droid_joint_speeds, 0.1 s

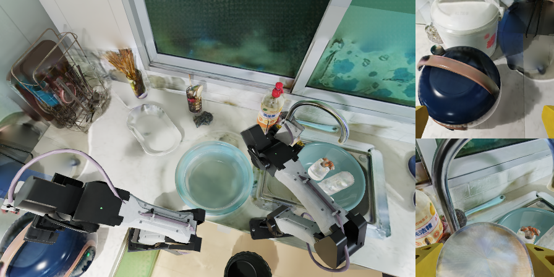R joints 27 62 57 -59 67 61, 256 -272 269, 57 -74 -35, -79 -62 1, 62. L joints 77 53 94 -79 0 0, 41 420 395, 17 79 -60, 98 -21 0, 94. Camera -120 31 972, 49 -3 -87, -8 -100 -1

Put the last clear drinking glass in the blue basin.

[-0.55, -0.22, -0.35, 0.43, -0.09, -0.38, 0.77, 0.00, 0.00, 0.00, 0.00, 0.00, 0.00, 0.00]
